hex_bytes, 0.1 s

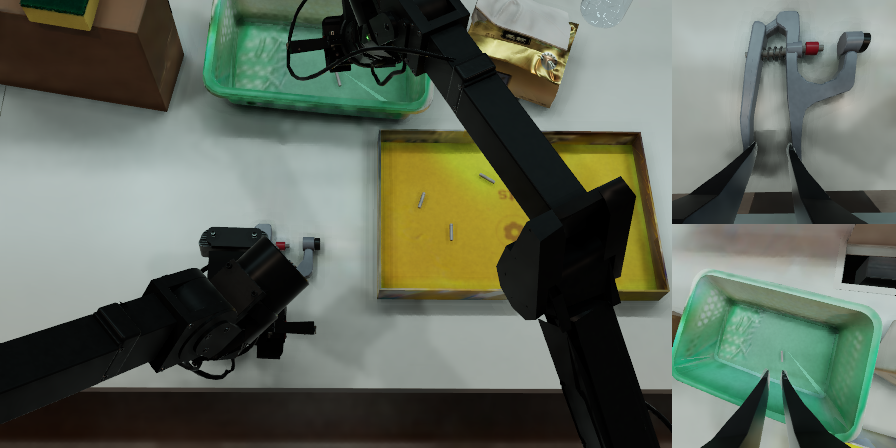R 26 758 545, -22 86 47, 97 13 20, 13. L -91 836 227, 2 96 27, 100 -1 -5, 33. Camera 850, 2 92 39, 100 -2 0

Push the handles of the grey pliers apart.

7478BF7A978573C8D0D8C7FD7D97FC7F28028586CF
